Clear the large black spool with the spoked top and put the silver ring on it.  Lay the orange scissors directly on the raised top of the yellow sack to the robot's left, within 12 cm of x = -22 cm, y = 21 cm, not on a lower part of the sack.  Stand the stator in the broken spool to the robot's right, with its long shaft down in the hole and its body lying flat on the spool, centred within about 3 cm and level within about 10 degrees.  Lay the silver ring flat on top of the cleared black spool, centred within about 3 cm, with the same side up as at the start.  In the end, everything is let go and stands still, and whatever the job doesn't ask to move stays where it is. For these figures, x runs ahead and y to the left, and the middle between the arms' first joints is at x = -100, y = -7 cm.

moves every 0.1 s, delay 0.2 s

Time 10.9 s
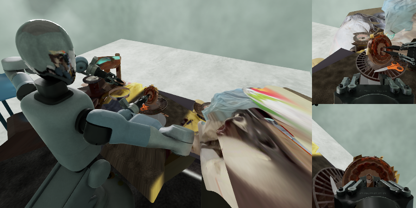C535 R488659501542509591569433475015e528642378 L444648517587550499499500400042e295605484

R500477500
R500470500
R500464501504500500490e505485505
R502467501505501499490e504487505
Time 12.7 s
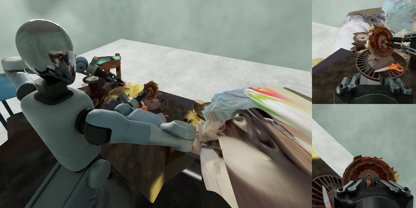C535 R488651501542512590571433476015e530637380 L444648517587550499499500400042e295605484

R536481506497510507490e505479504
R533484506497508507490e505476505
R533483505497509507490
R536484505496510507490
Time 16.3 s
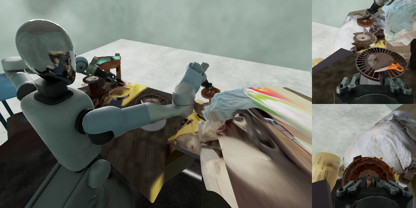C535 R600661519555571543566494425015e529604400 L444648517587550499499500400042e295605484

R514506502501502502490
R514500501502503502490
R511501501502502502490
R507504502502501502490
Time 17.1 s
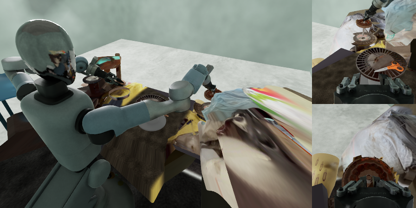C535 R606667521554573542564498423015e526604407 L444648517587550499499500400042e295605484

R508495501503502501490
R506496500503501501490
R504497501
R504497501e498496502
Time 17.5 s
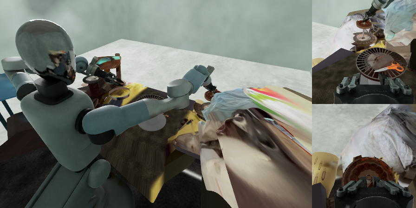C535 R607668521553574542564497423015e525603409 L444648517587550499499500400042e295605484

R504497501
R504495501
R502495503
R500497502
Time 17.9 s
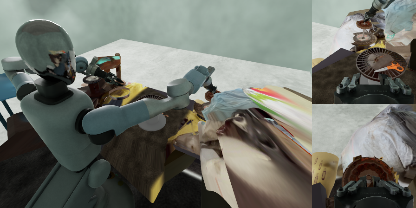C535 R608668520553573542563498423015e525602409 L444648517587550499499500400042e295605484

hold
hold
hold
hold
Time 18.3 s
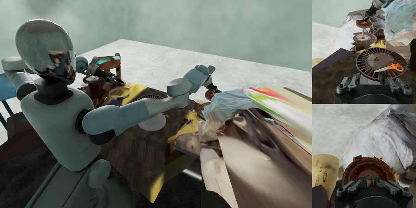C535 R608667521553573543563500422015e525602409 L444648517587550499499500400042e295605484

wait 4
R501501500
R501502501499501500490
R501504501
R501507501
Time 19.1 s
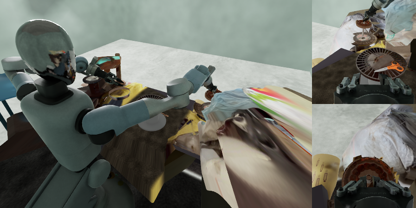C535 R608667521553573543563500422015e524602409 L444648517587550499499500400042e295605484

R501510499499500501490
R502509499e495498508
R502509499e495497507
R503505499
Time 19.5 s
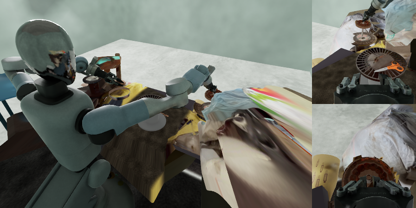C535 R608669522553573543563500422015e523602411 L444648517587550499499500400042e295605484

R503501499
R503504498
R501506498
R501508498
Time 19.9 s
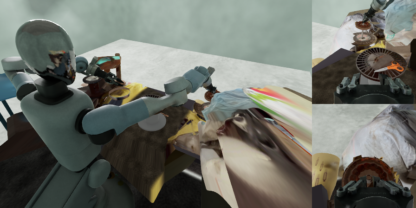C535 R608670523553573543563500422015e523601413 L444648517587550499499500400042e295605484

R501509498
R501510497e497499505
R502509498e497498505
R503505498
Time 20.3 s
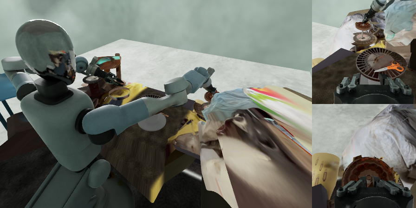C535 R608672523553574543563500422015e523602413 L444648517587550499499500400042e295605484

R503500500
R502500499
R502501498
R502501498
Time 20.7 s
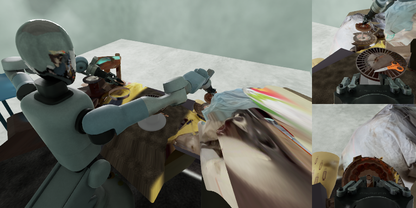C535 R608674523553574542563500422015e522601414 L444648517587550499499500400042e295605484

R502501499
R501501499
hold
R499502499
R500510499
R501517500
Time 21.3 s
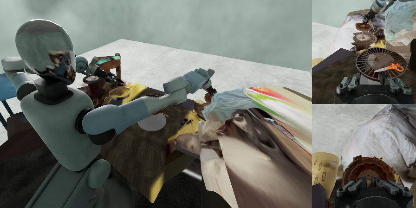C535 R608674522553573542563499422015e522602414 L444648517587550499499500400042e295605484

R501527499499500501490
R501531501
R501531501
R502527500
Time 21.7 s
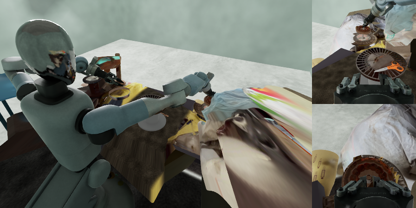C535 R608682522552574542563500422015e521605415 L444648517587550499499500400042e295605484

R503519499
R503514500
R504512500
R503511500
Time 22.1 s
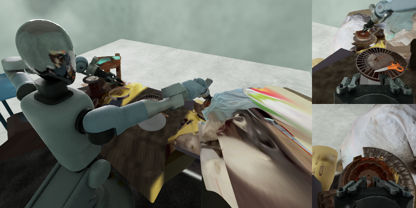C535 R608692523552574542563500422015e520612418 L444648517587550499499500400042e295605484

R502507500
R503505500
R503505501
R502506500
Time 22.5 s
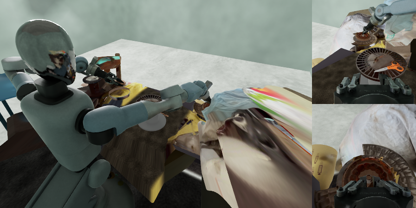C535 R609696523552574542563500422015e519615420 L444648517587550499499500400042e295605484

R501507499
R500508499
R500509498
R500509498
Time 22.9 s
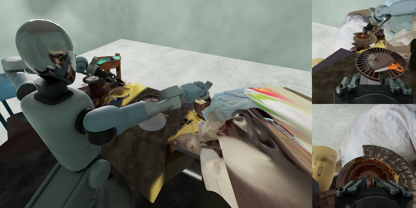C535 R610697524553574542563500422015e518616421 L444648517587550499499500400042e295605484

R499508498
R498508497
R497508497
R497508497
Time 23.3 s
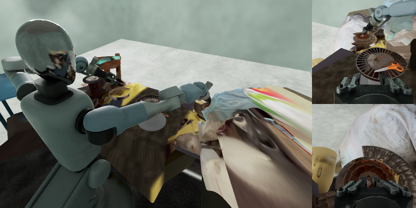C535 R611697524553573543562500422015e517618422 L444648517587550499499500400042e295605484

R497508497
R497507497
R497507498
R498507498
R498506497499500501528 L505501497501505502500
R498506497499500501528 L510502494502509503500
R498505498499500501523 L516502495503513504500
R498501501500500501508 L518503494503516505500
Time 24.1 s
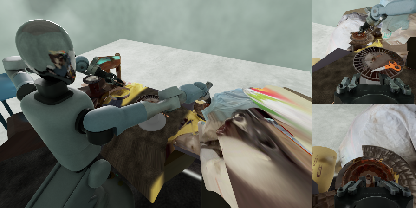C535 R611698524553573542562500422026e517618422 L445649515586551494493501400042e298604487

R494495499 L520503495504516505500
R490489497 L520503496504516505500
R487480494 L520503494504516505500
R485473493 L520503495504516505500
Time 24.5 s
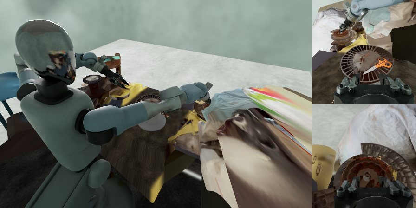C535 R610698522553574541562499422042e519616420 L453650510578558477469504405042e311599495

R482469491501498499500 L518503495503515505500
R480468490 L518502497503514505500
R484475493 L513501500503510503500
R484475492502498499500 L513501500503509503500
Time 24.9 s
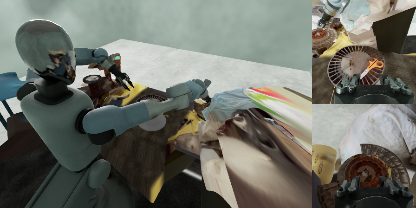C535 R604689517553574541563499422042e525605408 L460652505566564462446505416042e327594502

R483472488502497499500 L513503497502511504500
R486473488 L514502496502510503500
R485472490501498499500 L513503499503510503500
R483470488501498498500 L514504497503512504500
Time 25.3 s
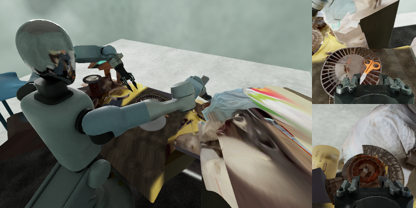C535 R598680512552573544565499424042e529598397 L466652502556569454433504426042e342591505

R486472489 L514503496502510504500
R485473489502498499500 L512505498502510503500
R484470487502497499500 L511507499502512504500e541493496
R488472488 L511507498502510504500e538492495
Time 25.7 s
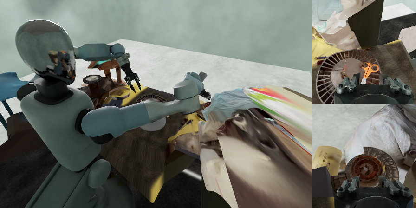C535 R591670507552572545567499425042e530592388 L471653500544573448421503439042e356590506

R493484495 L513516498503507503500
R498493499 L513522497502506502500
R501496500 L508521495501504502500
R502495500 L504519498
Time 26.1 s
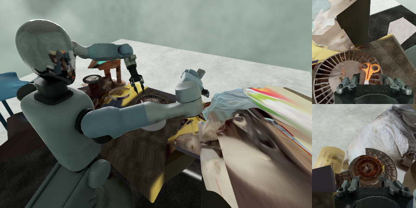C535 R587663504552571547568499427042e531590380 L476658497533576444413501451042e370589505

R502495500 L502518501
R502497500 L500519498
R502498500 L500516497e504499499
R501498500 L500512498e504497498
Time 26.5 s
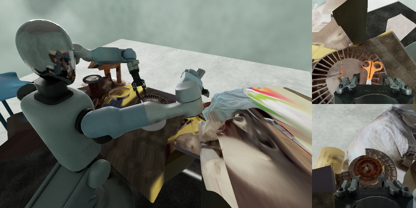C535 R587663504552571548568499427042e531589380 L478665496531577444412501452042e374592505

L499509500
L500506500
L500506498
Re498493502 L500507498
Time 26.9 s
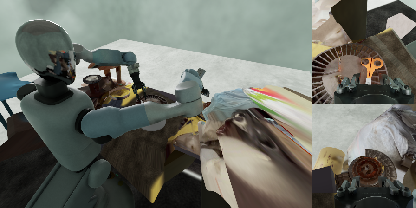C535 R587662504552571548568499427042e531589380 L478670496531577444412501453042e375592505

Re498493502 L500507499
L500507499
L500506500
L499504500
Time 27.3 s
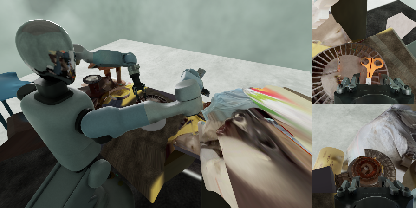C535 R587662503552571547568499427042e531588380 L478671495531577444412501453042e375593505

L499502500
hold
hold
hold
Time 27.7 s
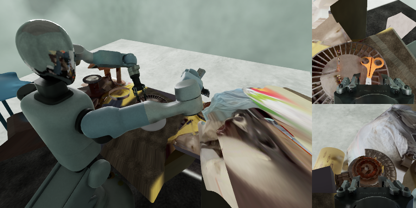C535 R587662503552571547568499427042e530588381 L478672495531577444412501453042e375593505

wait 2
L499503500
L498505500
L497506499
L498506499
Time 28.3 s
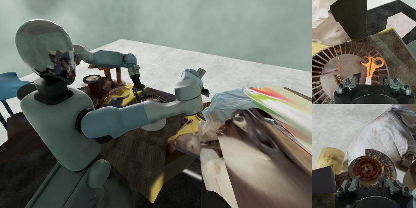C535 R587662503552571548568499427042e530588381 L478673495531577444412501453042e375593505

L499506500
L499505500
L500505500
L500505500
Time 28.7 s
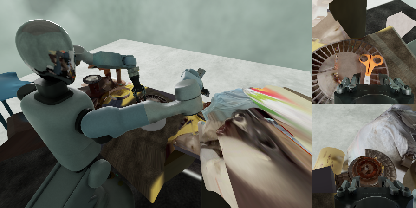C535 R587662503552571548568499427042e530588381 L477675494530577444412501453042e375594505

L500505500
L500505500
L500500500
hold
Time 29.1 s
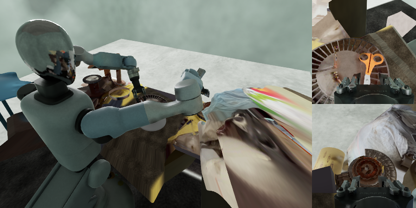C535 R587662503552571548568499427042e530588381 L477677494531577444412501453042e375595505

L500500500
hold
L500499500500500500460
L500499500500500500460
L500499500500500500470
L500499500500500500489
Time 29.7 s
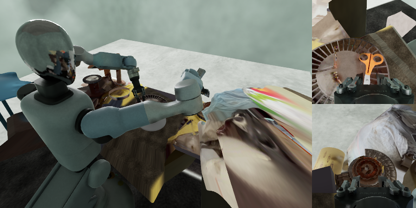C535 R587662503552571548568499427042e530588381 L477677494531577444412501453021e375595505

L500499500500500500489
L500499500500500500489
L500491500
L500483500
L501472500
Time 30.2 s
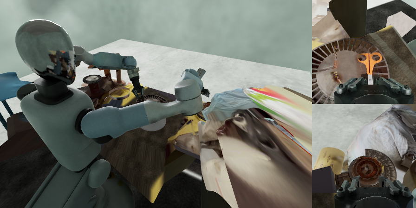C535 R587662503552571548568499427042e530588381 L477677494530577444412500453012e375594505

L501465500
L502476500
L502490501
hold
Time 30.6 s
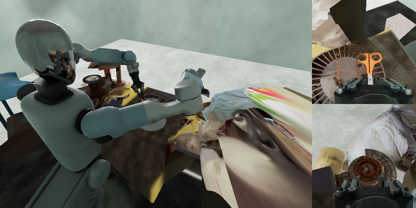C535 R587662503552571548568499427042e530588381 L477667494530577444412500453012e374590504

hold
L498499509500495499490
L496499517500491499490
L492499526500486500490
L492499530500483500490
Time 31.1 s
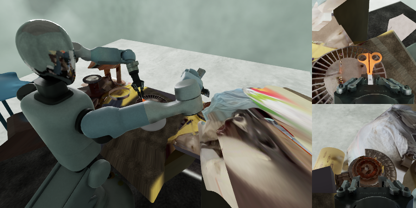C535 R587662503552571548568499427042e530588381 L477666497533577446414501449012e372589505

L490499533500481500490
L490499532499481500490
L490499531499482499490
L490499532500482499490
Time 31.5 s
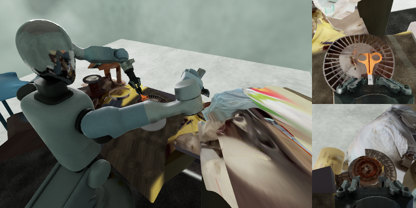C535 R587662503552571548568499427042e530588381 L474666510546577456430501428012e361589506

L490499532500482500490e478496498
L491498531500483500490
L490499532500482500490
L490499532500482500490
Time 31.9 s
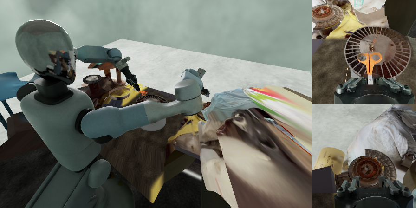C535 R587662503552571548568499427042e530588381 L470666523556577470452501412012e351588506

L490499531500482500490
L491498531500482499490
L491498532500482499490
L491498532499482499490
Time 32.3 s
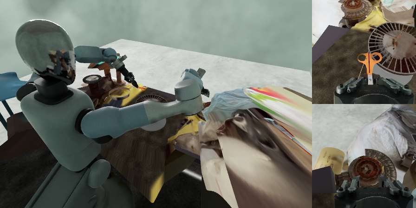C535 R587662503552571548568499427042e530588381 L466666537562577486478501403012e344588505

L492500531499482499490e494494497
L491503531500482500490e497491497
L490504531501483501490
L492503530500483500490
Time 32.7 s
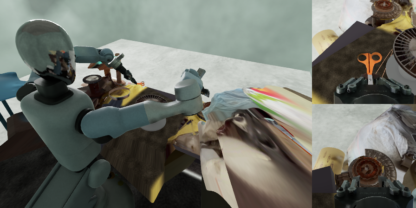C535 R587662503552571548568499427042e530588381 L463666552565576503505500400012e339589504

L492506532499483500490
L492510533499485500490e509494500
L493508528500488500490e511489499
L491509530501488501490
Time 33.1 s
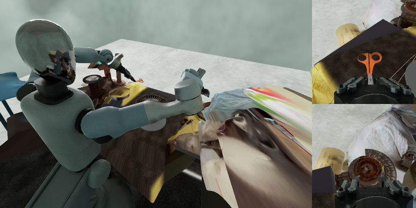C535 R587662503552571548568499427042e530588381 L460668564562576519530500404012e339589504

L493510533501487500490
L494512528500488500490
L495513527500488500490e516499502
L495513531500487500490e520498502
